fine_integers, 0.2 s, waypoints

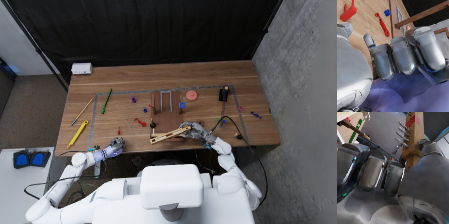R 370 -81 185, -28 96 2, -96 -28 1, 26, tips -60 -149 236, -58 -184 236, -27 -148 136, -6 -149 133, 15 -156 127. L 396 311 47, 94 1 -35, 3 -100 7, 23, tips -53 155 228, -52 186 228, -23 156 128, -4 159 124, 14 165 116. Camera -113 17 1304, 48 -2 -87, -4 -100 0
37021,-8146,18509,-14009,10554,14306,2619,-5999,-14855,23564,-5806,-18359,23614,-2707,-14828,13647,-584,-14937,13339,1513,-15578,12741,39644,31149,4711,25502,1067,17631,2342,-5285,15544,22791,-5186,18628,22792,-2290,15635,12815,-447,15874,12357,1359,16514,11622

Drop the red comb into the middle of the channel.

37018,-8146,18507,-13997,10560,14294,0,-6006,-14810,23579,-5804,-18351,23612,-2706,-14824,13651,-584,-14937,13339,1514,-15578,12741,40412,31383,4269,25626,433,17716,2645,-5285,15544,22791,-5178,18608,22787,-2290,15635,12815,-447,15874,12357,1359,16514,11622
